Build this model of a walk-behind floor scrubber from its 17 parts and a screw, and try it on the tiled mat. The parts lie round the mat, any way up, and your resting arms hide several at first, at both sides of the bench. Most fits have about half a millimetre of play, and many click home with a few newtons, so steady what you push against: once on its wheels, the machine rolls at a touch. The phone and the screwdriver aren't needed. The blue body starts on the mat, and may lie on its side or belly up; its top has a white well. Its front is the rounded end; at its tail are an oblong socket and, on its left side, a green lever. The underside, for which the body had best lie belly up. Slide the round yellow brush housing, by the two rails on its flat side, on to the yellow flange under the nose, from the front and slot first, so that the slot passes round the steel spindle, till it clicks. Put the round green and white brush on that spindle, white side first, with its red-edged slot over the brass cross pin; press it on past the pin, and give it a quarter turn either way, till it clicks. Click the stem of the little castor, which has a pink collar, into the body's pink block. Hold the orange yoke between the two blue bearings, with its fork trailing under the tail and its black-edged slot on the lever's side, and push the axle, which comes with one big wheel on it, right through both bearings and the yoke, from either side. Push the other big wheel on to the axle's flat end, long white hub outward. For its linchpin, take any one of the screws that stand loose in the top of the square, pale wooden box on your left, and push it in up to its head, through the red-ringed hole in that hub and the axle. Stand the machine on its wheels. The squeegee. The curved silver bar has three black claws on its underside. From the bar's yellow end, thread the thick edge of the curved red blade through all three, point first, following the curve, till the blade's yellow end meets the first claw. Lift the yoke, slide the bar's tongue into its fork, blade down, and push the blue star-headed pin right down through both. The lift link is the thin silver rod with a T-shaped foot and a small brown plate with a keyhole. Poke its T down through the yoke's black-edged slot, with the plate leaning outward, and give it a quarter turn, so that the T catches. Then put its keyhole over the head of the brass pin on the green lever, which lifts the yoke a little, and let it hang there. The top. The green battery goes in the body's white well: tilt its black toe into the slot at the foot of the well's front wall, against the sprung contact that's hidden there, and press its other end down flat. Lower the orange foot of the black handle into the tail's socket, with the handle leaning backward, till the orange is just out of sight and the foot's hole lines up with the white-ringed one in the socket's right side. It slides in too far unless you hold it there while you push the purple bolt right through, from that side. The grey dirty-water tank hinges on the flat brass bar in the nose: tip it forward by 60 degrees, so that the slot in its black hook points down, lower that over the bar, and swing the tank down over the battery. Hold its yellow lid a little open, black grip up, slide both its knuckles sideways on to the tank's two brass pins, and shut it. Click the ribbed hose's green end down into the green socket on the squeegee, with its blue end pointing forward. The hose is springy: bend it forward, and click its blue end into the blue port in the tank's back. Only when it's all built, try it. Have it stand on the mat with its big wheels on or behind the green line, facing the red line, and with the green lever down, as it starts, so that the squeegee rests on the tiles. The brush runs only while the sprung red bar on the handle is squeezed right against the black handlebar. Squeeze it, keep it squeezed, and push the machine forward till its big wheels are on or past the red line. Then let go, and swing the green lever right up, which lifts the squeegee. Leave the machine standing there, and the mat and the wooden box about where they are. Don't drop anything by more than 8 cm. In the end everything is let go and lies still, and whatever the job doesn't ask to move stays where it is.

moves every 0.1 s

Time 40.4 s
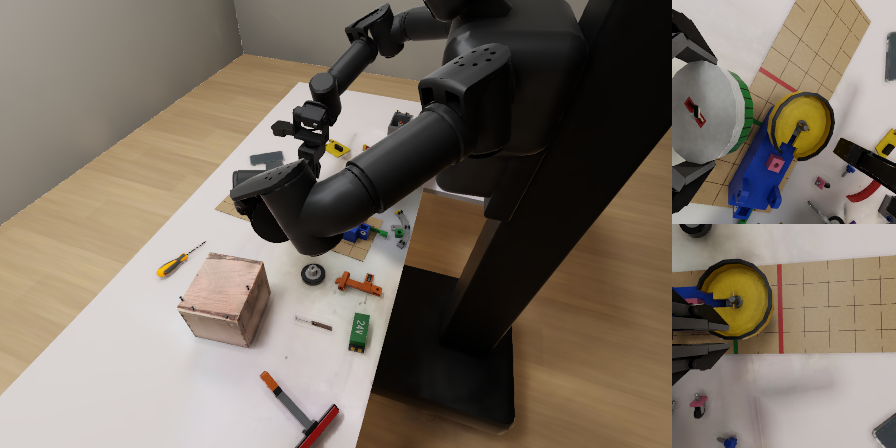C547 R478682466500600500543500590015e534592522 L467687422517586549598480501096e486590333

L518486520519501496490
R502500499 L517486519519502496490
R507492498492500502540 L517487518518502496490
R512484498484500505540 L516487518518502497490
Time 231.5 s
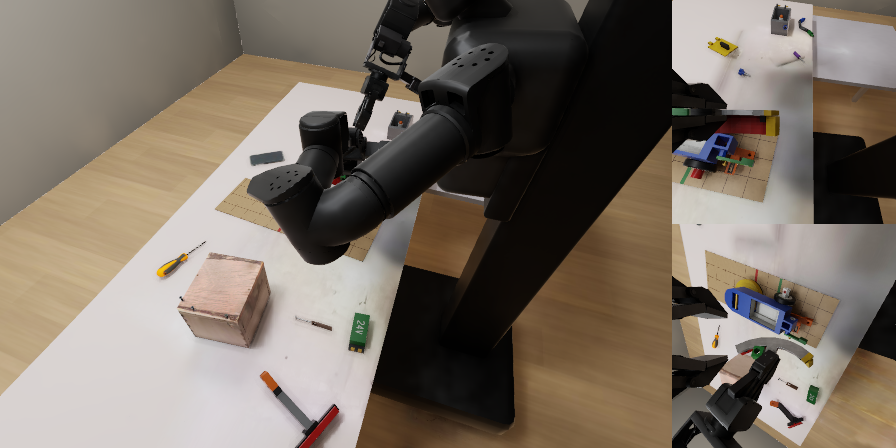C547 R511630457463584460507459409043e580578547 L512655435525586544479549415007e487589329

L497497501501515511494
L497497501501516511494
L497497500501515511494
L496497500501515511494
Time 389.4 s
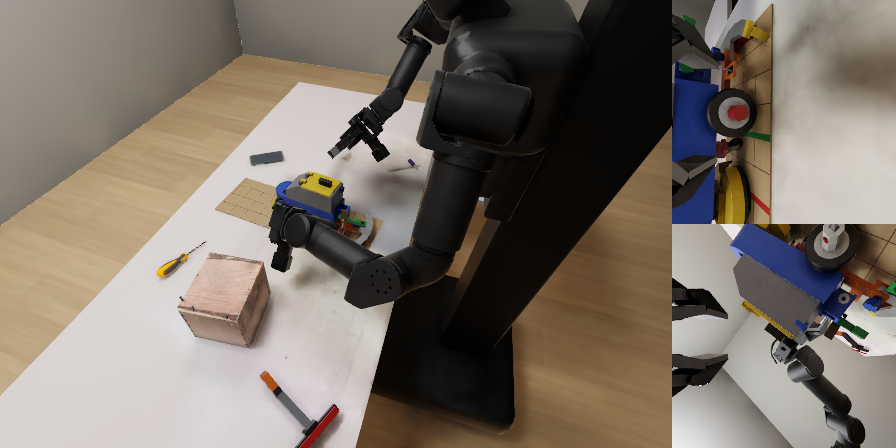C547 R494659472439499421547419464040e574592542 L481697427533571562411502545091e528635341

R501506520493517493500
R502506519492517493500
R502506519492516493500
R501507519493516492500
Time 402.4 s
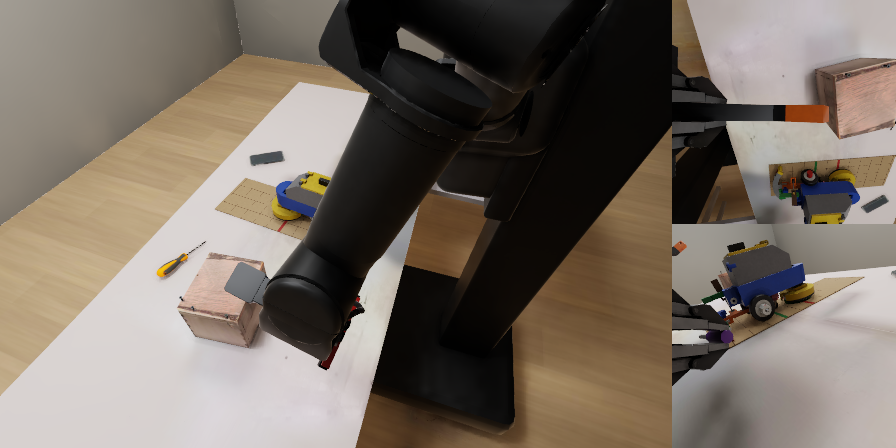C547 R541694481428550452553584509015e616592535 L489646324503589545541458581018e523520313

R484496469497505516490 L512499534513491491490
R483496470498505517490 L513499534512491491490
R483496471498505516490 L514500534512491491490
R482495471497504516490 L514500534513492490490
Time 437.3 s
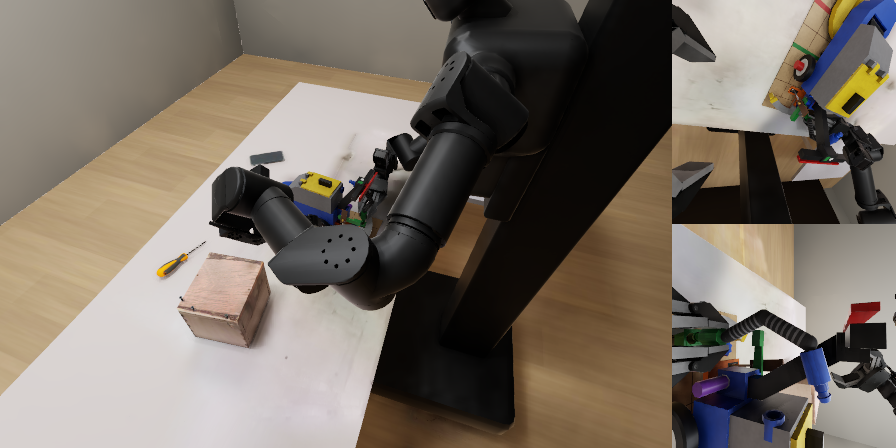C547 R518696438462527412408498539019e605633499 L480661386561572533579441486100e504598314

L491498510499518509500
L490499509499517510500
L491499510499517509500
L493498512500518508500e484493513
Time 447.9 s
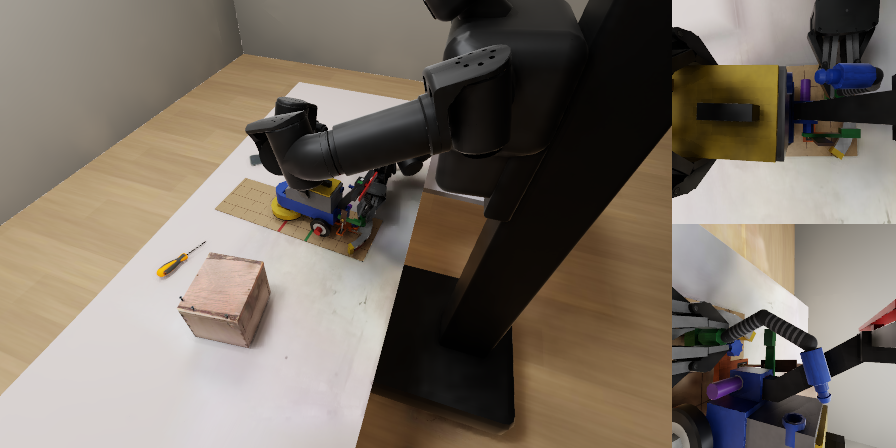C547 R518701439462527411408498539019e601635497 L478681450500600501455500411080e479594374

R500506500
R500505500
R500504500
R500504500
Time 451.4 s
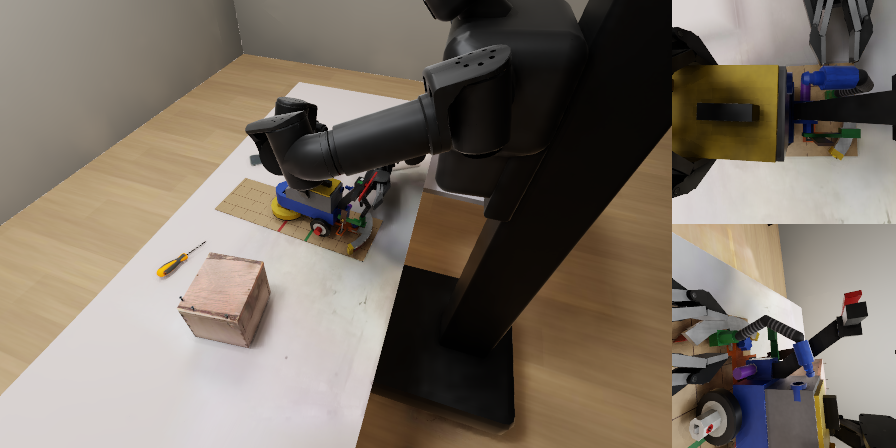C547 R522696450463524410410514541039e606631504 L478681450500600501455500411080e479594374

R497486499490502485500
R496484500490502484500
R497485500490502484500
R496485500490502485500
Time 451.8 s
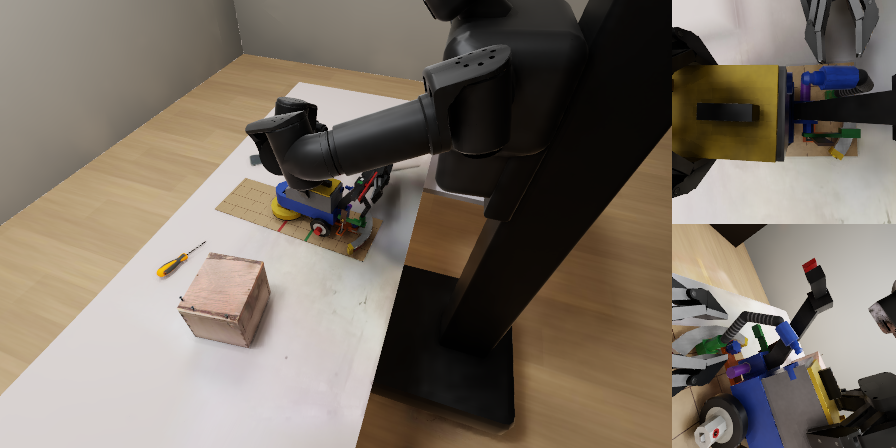C547 R520691450466519408418541539040e607629507 L478681450500600501455500411080e479594374

R496486499491503485500
R496485500491503485500
R497485501490502485500
R496485501490502485500
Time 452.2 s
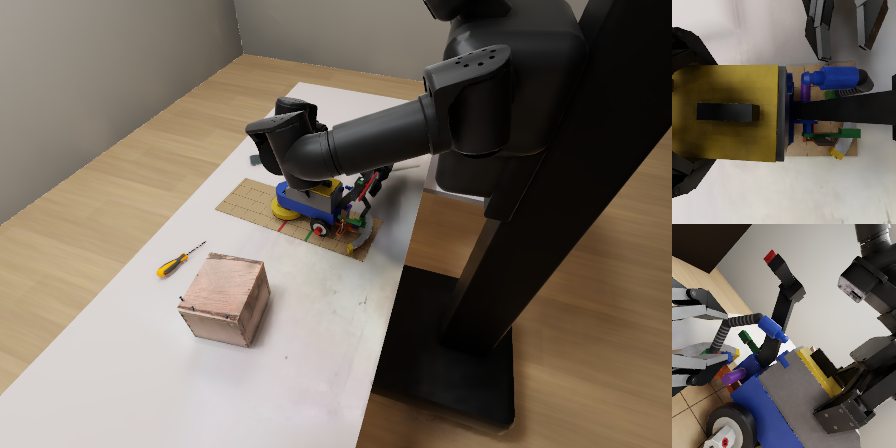C547 R520685449466513407432565534040e607627509 L478681450500600501455500411080e479594374

R495485501491503485500
R494485501491503485500
R495485501490502485500
R494485501490502485500
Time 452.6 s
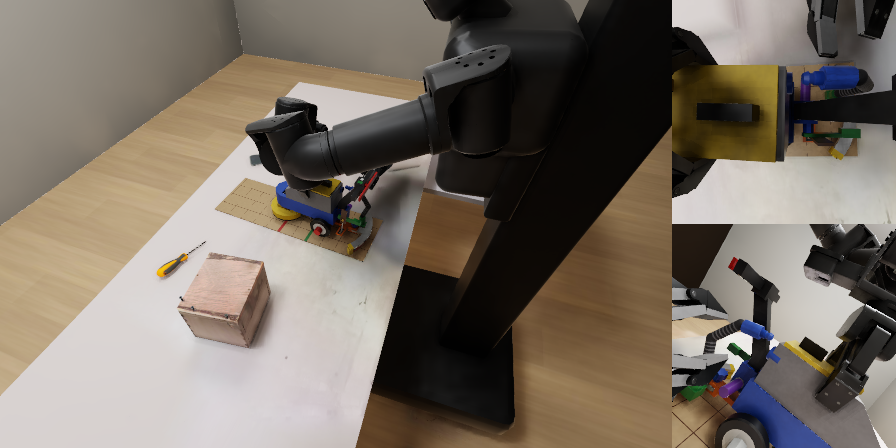C547 R518679449465507407451584525040e606626511 L478681450500600501455500411080e479594374

R494485501491503485500
R495485501491503485500
R495486501491502485500
R496492501495501492500
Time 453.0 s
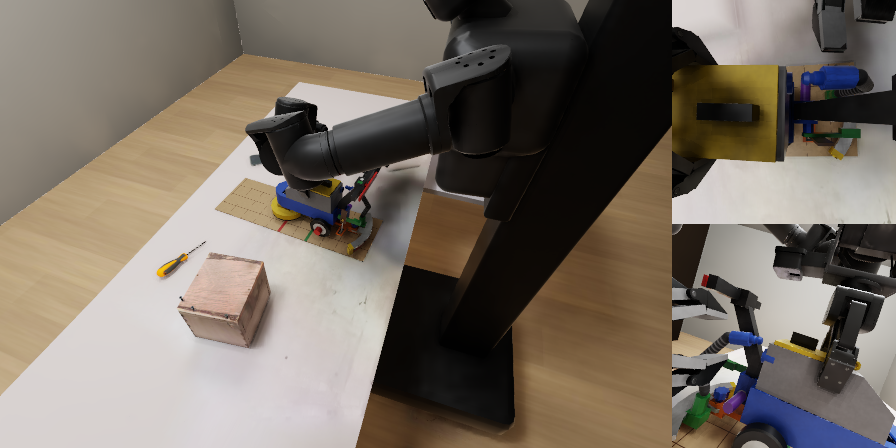C547 R517674449463503407472595515040e605626512 L478681450500600501455500411080e479594374

R497497501e500503496
hold
hold
hold
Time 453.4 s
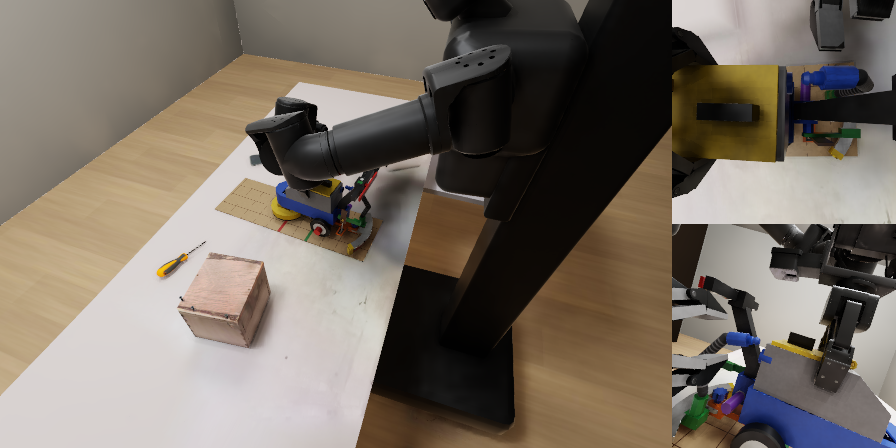C547 R516674450463503407472595514040e605627511 L478681450500600501455500411080e479594374

hold
R496499492
R493499485
R493498483
R496499491
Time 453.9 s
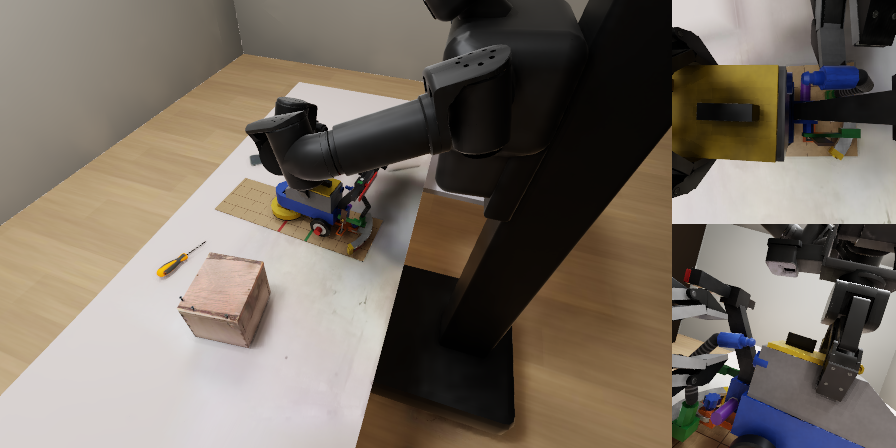C547 R514673445463503407472595514040e604629509 L478681450500600501455500411080e479594374

R497499493
R497500492
R497500491
R497500494
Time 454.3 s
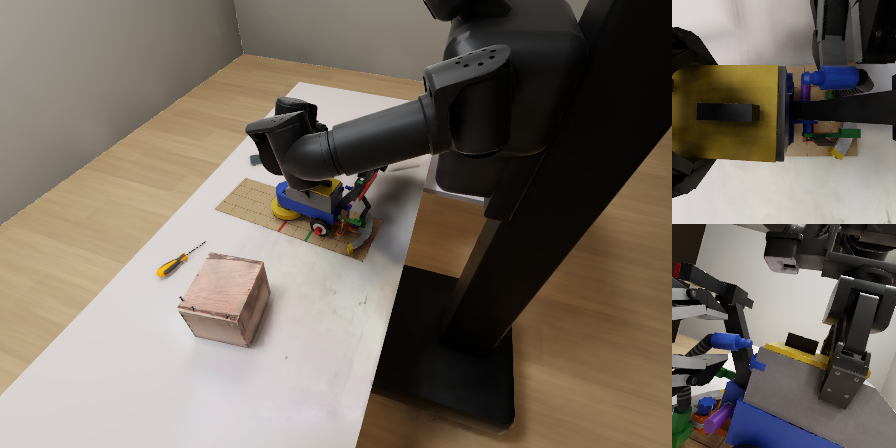C547 R513673442463503407472595514040e603630507 L478681450500600501455500411080e479594374

R497500495
R497500494
R497500493
R498500494
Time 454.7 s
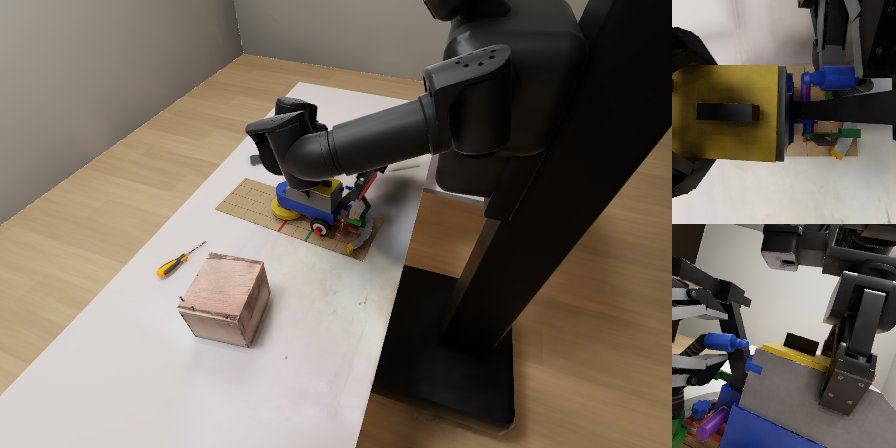C547 R512673440463503407472595514040e603630506 L478681450500600501455500411080e479594374

R499500497
hold
R499500499500500501460
R499500499500500501460
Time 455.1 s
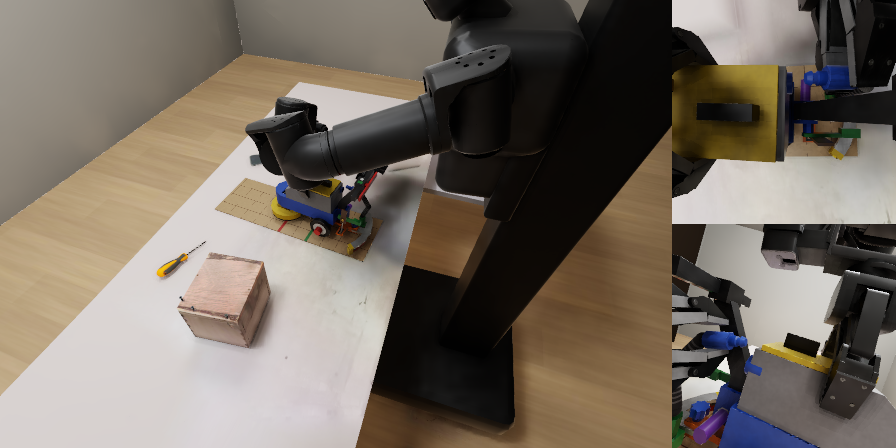C547 R512673439463503407472595514023e602631506 L478681450500600501455500411080e479594374

R500500500500500500473
R500500500500500500482
R499500500500500500482
R499500500500500500482
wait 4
R499502501497502494490
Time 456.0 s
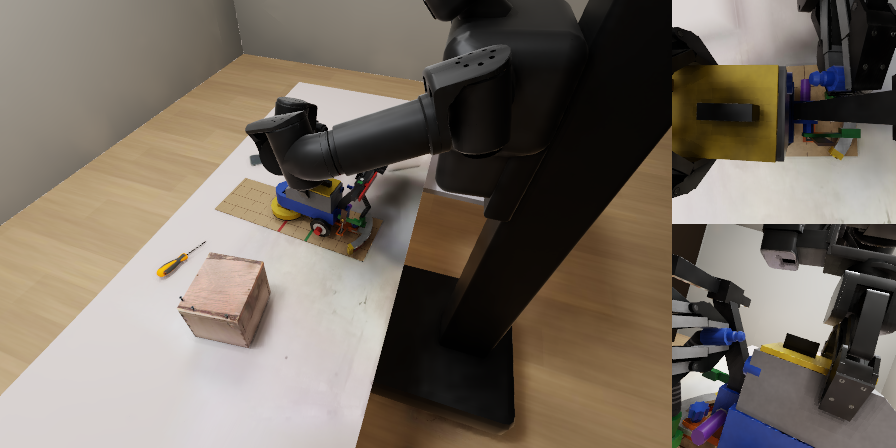C547 R512673439463502407473595513019e602631506 L478681450500600501455500411080e479594374

R498504502495503489490
R497504502494504488490
R496503502494504488490
R497503502493504488490
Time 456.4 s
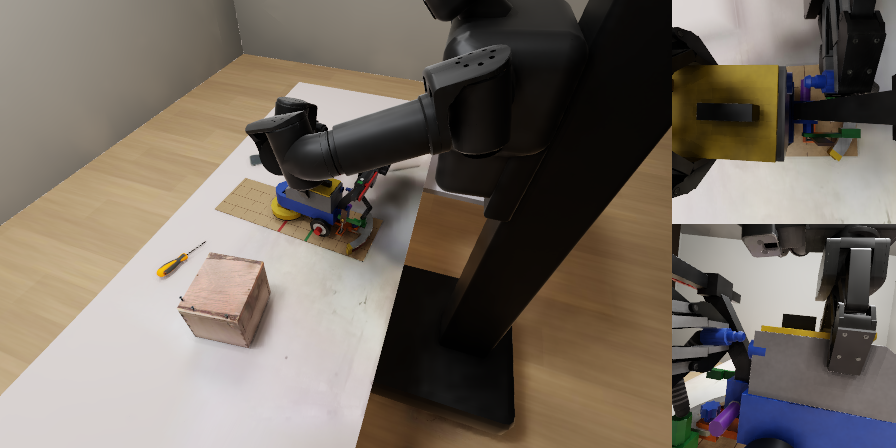C547 R511675439458502409491599506019e601632503 L478681450500600501455500411080e479594374

R497503503493504488490
R497503502496502493490
R496503502
R497502501
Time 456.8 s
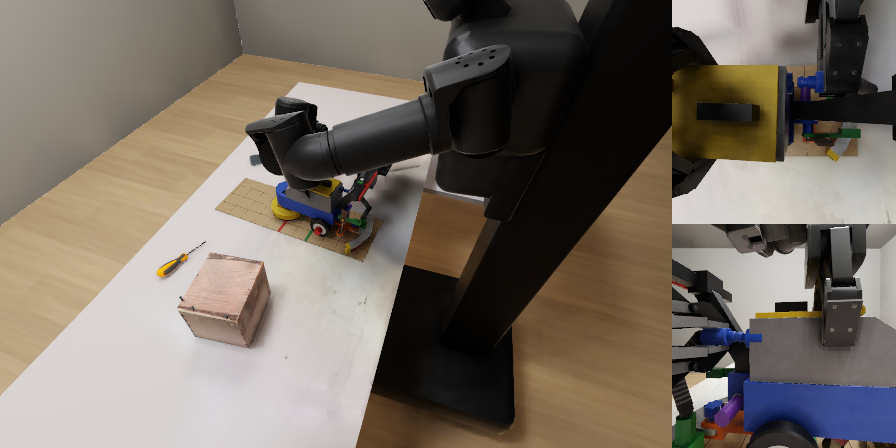C547 R510676440456501410500600501019e600633502 L478681450500600501455500411080e479594374

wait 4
R500500501
hold
R499500502
R497500502
R497500502
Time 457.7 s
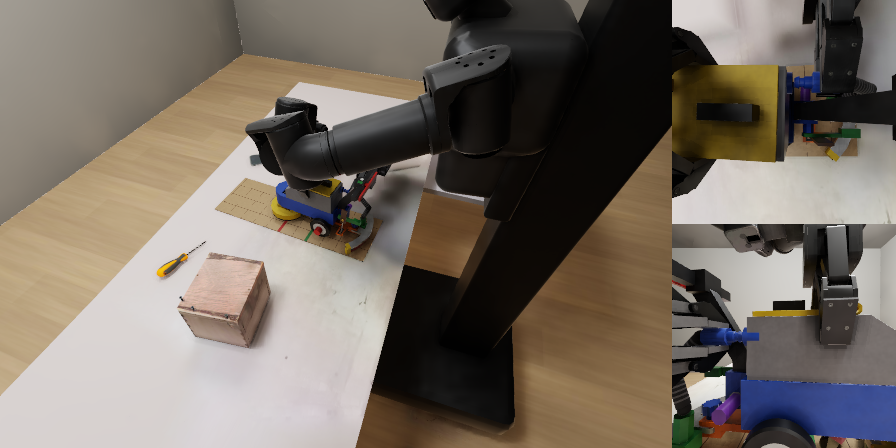C547 R509677441456501410500600501019e599633502 L478681450500600501455500411080e479594374

R497499502
R498499502
R497499502
R497500502
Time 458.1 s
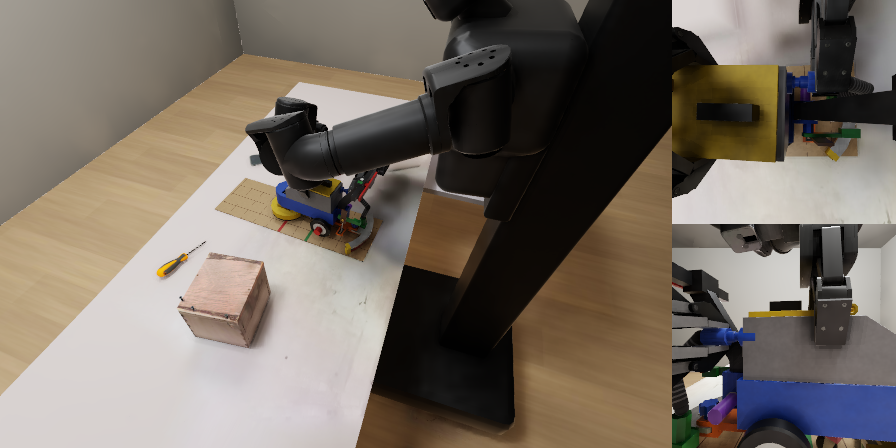C547 R508677441456501410500600501019e598633502 L478681450500600501455500411080e479594374

R496500502
R496499502
R496499502
R498500502
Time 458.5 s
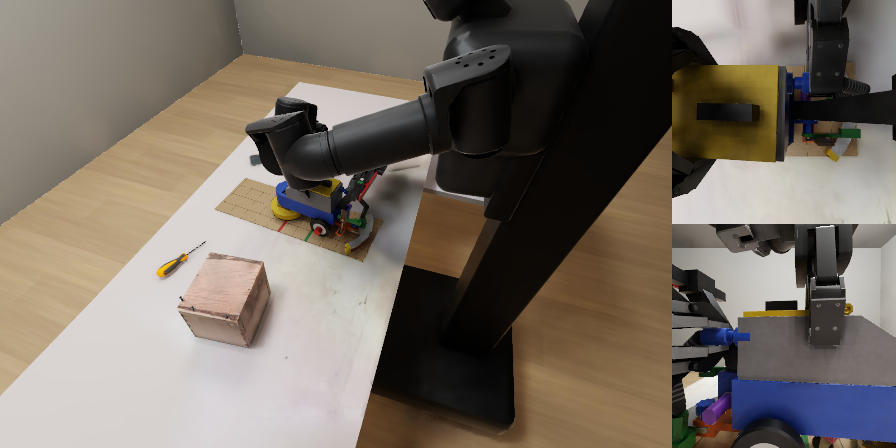C547 R507677441457501410500600501019e597633502 L478681450500600501455500411080e479594374

hold
hold
hold
R497500502
R494500503
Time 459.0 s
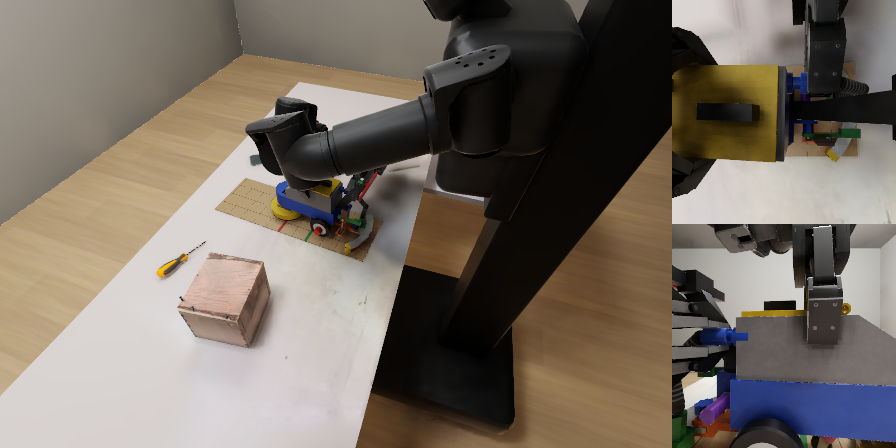C547 R506677442457501410500600501019e596634503 L478681450500600501455500411080e479594374

R493500503
R494500503
R496500502
R497500502
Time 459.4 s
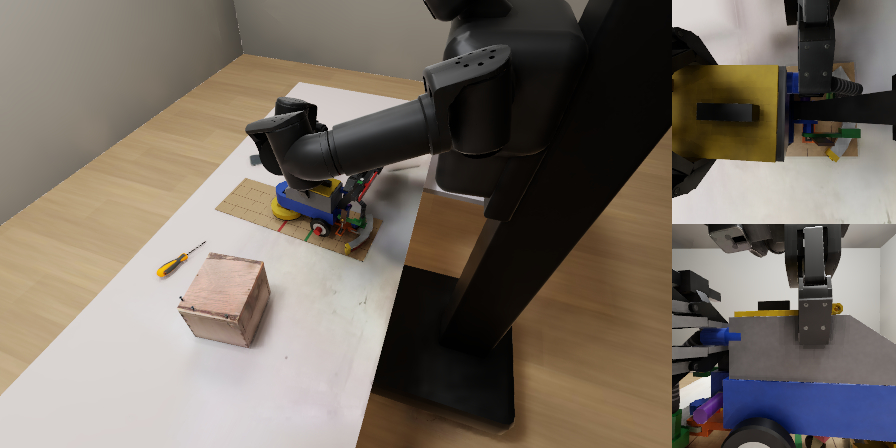C547 R505677443457501410500600501019e595634503 L478681450500600501455500411080e479594374

R496500502
R496500502
R497500502 L502501499
R497500501 L502501499
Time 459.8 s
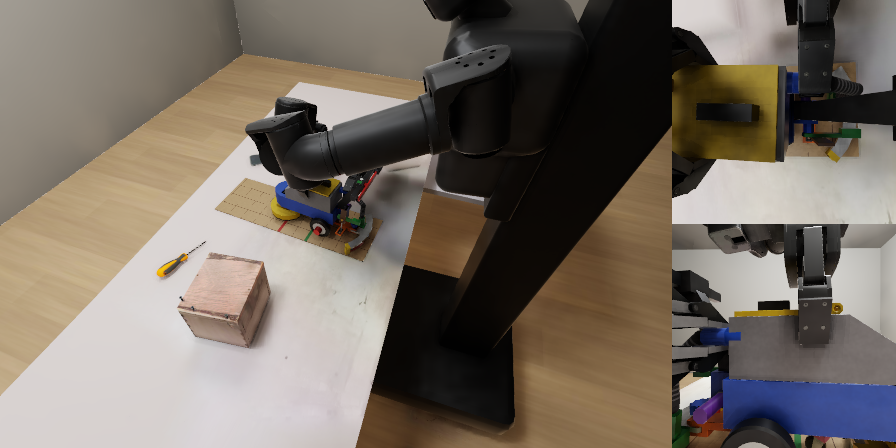C547 R504677443457501410500600501019e594634503 L478681450499600501455500411080e479594374

R497500501 L502501499
R497500501 L503501499
R497500501 L503501499
R498500501 L503501499
R498500501 L503501499
R498500501 L503501499
R498500501 L503501499
R498500501 L503501499
R498500501 L503501499
R498500501 L503501499
R499500501 L503501499
R500500500 L503501499
R500500500501501500514 L503501499
R500500500501501500510 L503501499
R500499500500500500508 L503501499
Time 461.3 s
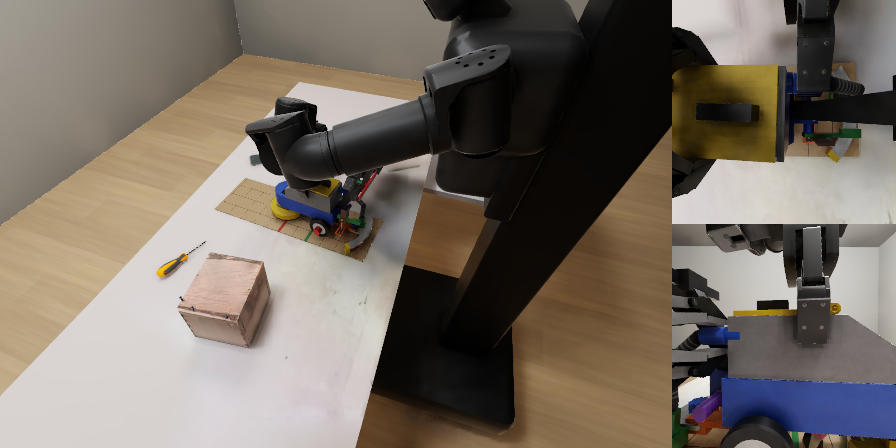C547 R504677443456502410500600502027e595634503 L478681450499600501455500411080e479594374

L503501499
L503501499
L503501499
R504499506 L503501499
R507500513 L503501499
R509501517 L503501499
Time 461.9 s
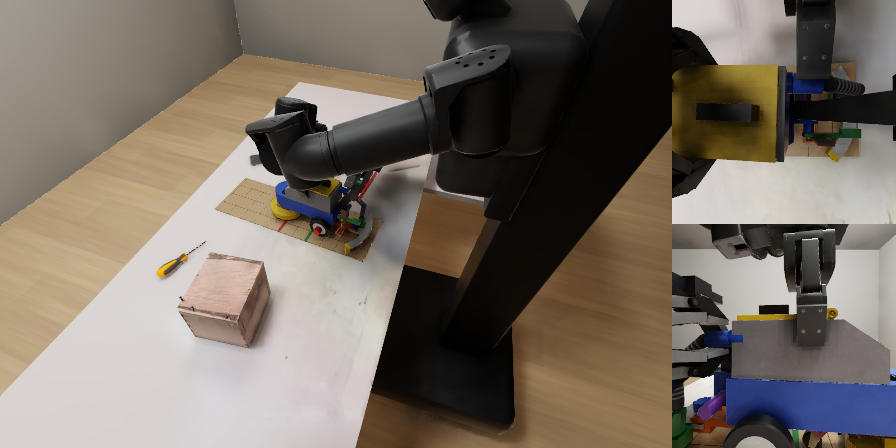C547 R505676446456501410500600501028e595633504 L478681450499600501455500411080e479594374

R508502515 L503501499
R507501512 L502501499
R505501507 L502501499
R504501506 L502501499
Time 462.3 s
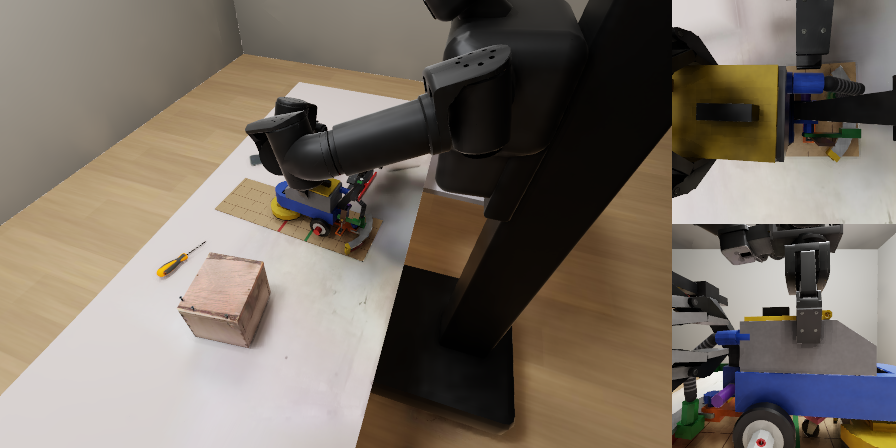C547 R507676450456501410500600501028e597631507 L478681450499600501455500411080e479594374

R504500507 L502501499
R505501508 L502501499
R505501507 L502501499
R505501507 L502501499
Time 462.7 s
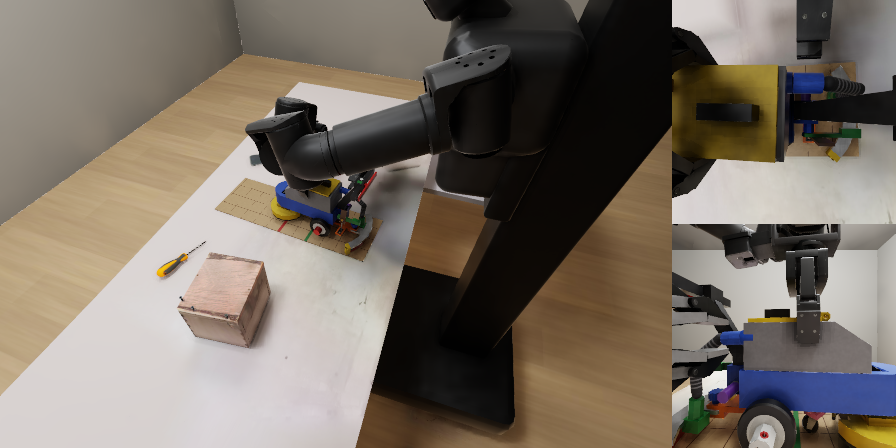C547 R509676453456501410500600501028e598631508 L478681450499600501455500411080e479594374

R504501507 L502501499
R503501504 L502501499
R502501502 L502501499
L502501499
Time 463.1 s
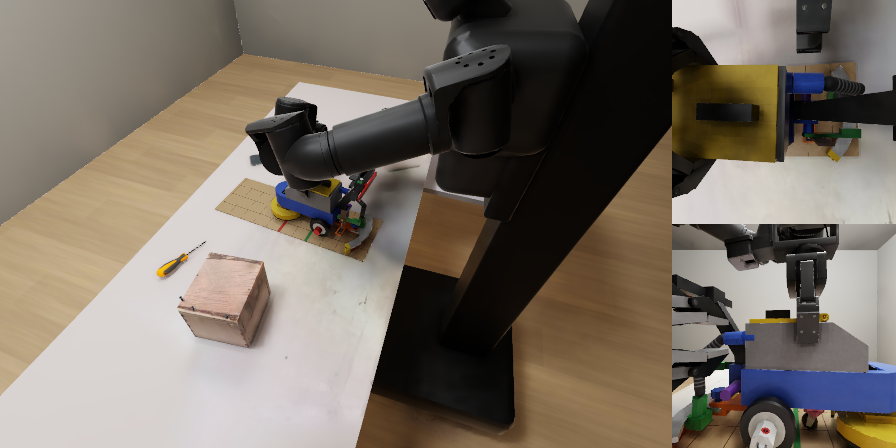C547 R509676454456501410500600501028e598630509 L478681450499600501455500411080e479594374

L502501499
L502501499
L502501499
L502501499
L502501499
L502501499
L502501499
L502501499
L502501499
L502501499
L501500500
L500500500
L500500500499500499520
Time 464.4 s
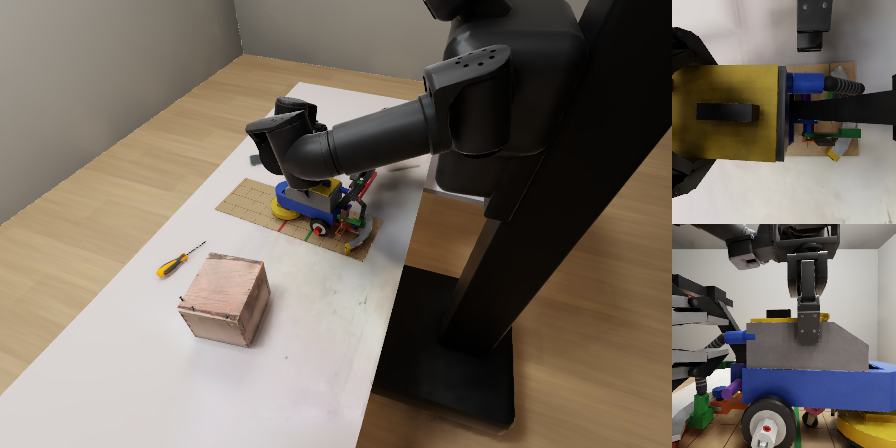C547 R510676454456501410500600501028e598630509 L478681450500600500455500411081e480594375

L500500500500500500520
L500499500500500500517
L500498500500500500505
hold
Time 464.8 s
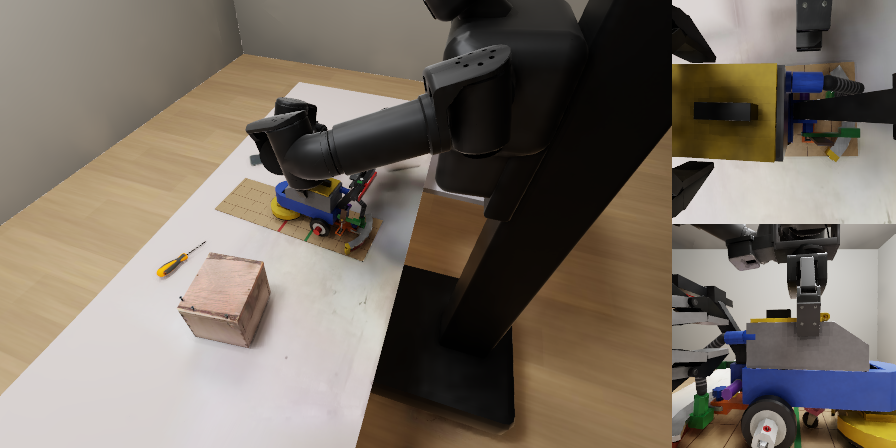C547 R510676454456501410500600501028e598630509 L478681450500600500455500411099e479594375

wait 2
L499491500
L499484500
L498479502
L498479502
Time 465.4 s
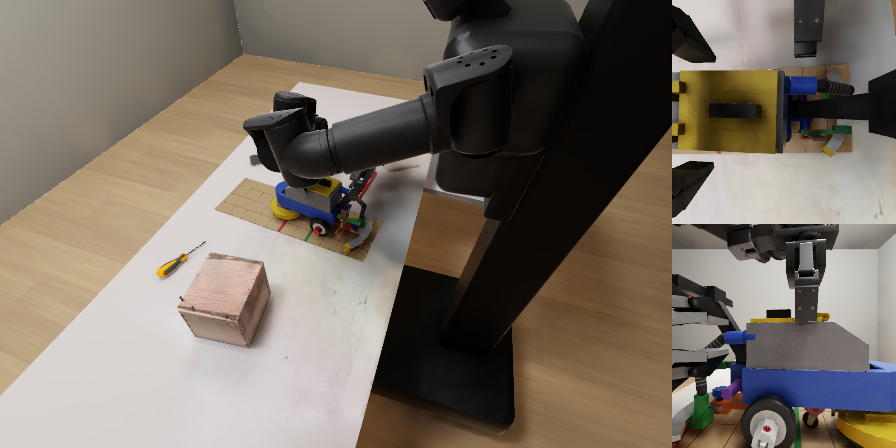C547 R510676454456501410500600501028e598630509 L479676450500600500454500411099e479592373

L498472502
L498465501
L498471502
L498471502
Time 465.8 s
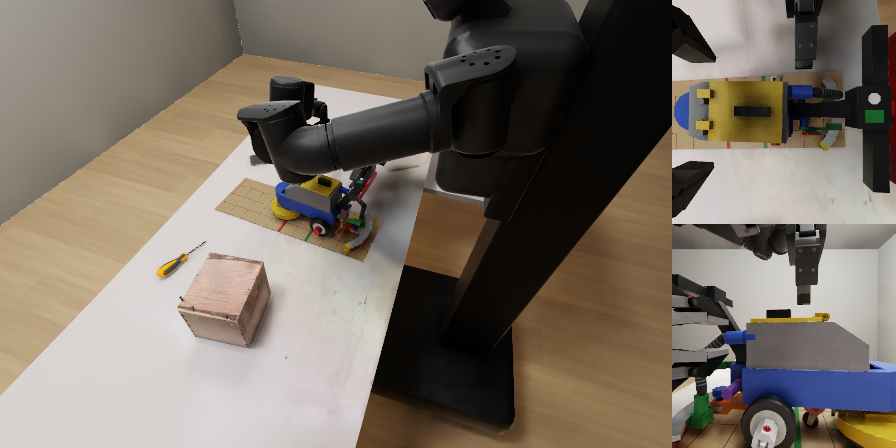C547 R510676454456501410500600501028e598630509 L479665450500600500454500411099e477587371

L499466501
L497471503e498494496
R504489508504498503538 L498489498506497499460e501504483
R509478517509495506538 L502503493511495497460
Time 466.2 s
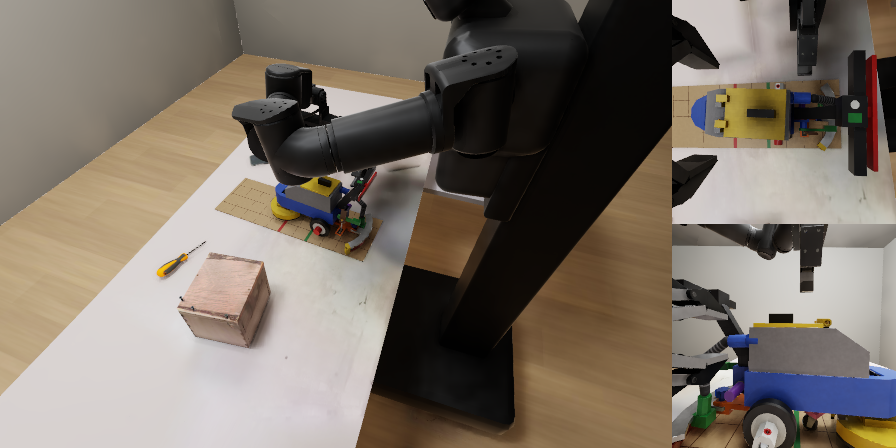C547 R511674456458504409497600506048e600628512 L478657449501600506457505410080e476586366

R509475520510495507526 L502506489511495497460
R510475518509494507509 L503505490511495497460
R511474518510494507500 L502505490511494497460
R510475519510494507500 L502506490510494497460
